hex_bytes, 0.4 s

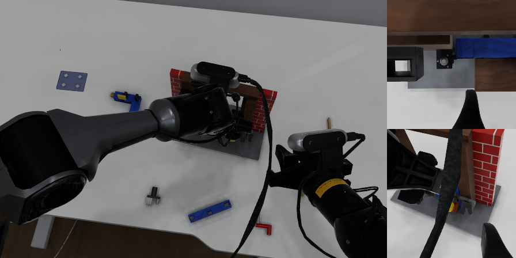R 169 696 257, -27 62 74, 96 17 20, 27. L 40 760 341, 7 95 32, 97 1 -23, 56. Camera 886, 0 92 40, 100 0 0

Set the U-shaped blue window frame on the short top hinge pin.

800800800800800800BB28047D97FE8017F27CF715
